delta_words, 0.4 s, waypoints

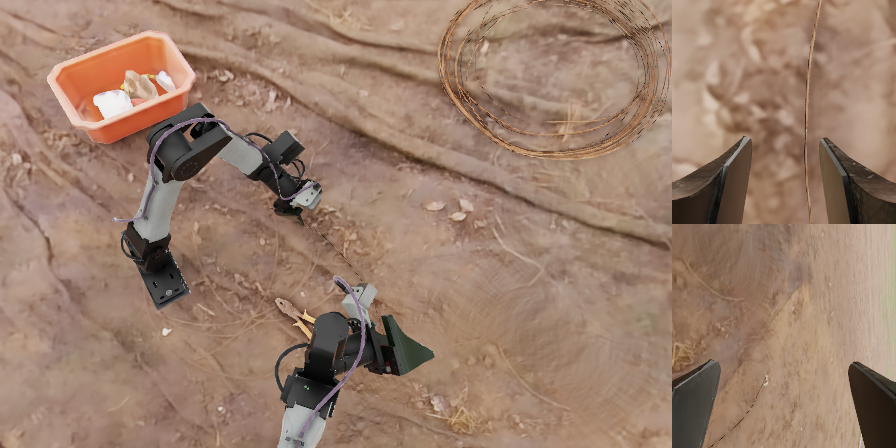R 139 1050 167, 88 30 37, 40 -89 -23, 87. L -72 1332 546, 64 65 -42, -55 0 -84, 46. Camera 1381, 0 93 36, 100 0 0

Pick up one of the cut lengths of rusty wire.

R right 1 up 3 near 1 cw 1 tipright 1 L right 1 near 7 tipnear 2 cw 1 tipright 1 close 1
